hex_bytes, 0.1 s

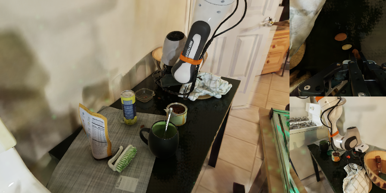R 85 523 876, -7 92 38, -98 0 -18, 11. Camera 540, -3 55 84, 100 5 0

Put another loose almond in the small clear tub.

80289A754800800800FFE
